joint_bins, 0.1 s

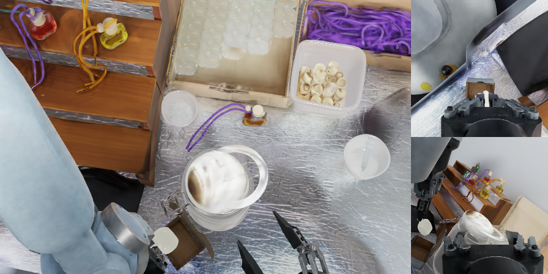R joints -113 40 9 132 -26 9 15, 231 -39 197, 73 66 -21, 64 -54 54, 68. L joints -56 -78 126 -144 41 16 39, 187 105 107, 15 -11 -98, 61 79 0, 9. Camera 128 14 1008, 26 5 -96, 20 -98 0

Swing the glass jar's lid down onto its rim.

128 128 128 128 128 128 128 167 128 127 128 128 129 128 127 0
